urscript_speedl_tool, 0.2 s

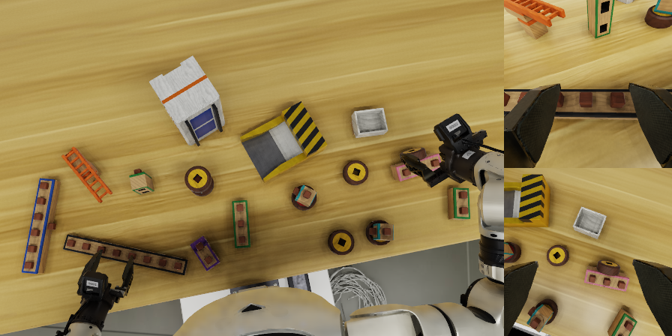R 297 699 179, -29 82 49, 86 0 51, 80. L -267 841 -11, 15 48 86, 98 2 -18, 57. Camera 894, 0 98 20, 100 0 0

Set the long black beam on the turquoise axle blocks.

speedl(in_tool([0.000, 0.000, 0.000, 0.00, 0.00, 0.00]), a=5) # right
rq_move(0) # right
speedl(in_tool([0.024, 0.007, -0.177, 0.00, 0.00, 0.00]), a=5) # left
rq_move(73) # left
